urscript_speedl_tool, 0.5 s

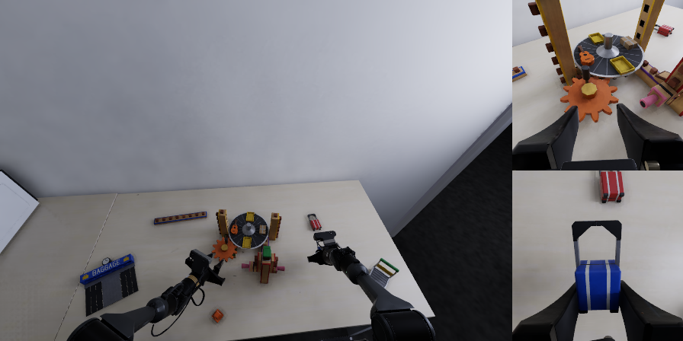R 303 880 367, 5 91 42, 99 -11 11, 40. L -137 853 332, 42 51 76, 88 -2 -47, 44. Camera 971, 2 72 69, 100 -2 0

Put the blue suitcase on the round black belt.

speedl(in_tool([0.091, -0.067, -0.031, 0.10, 0.41, -0.17]), a=5) # right
rq_move(185) # right
speedl(in_tool([0.000, 0.000, 0.000, 0.00, 0.00, 0.00]), a=5) # left
rq_move(140) # left
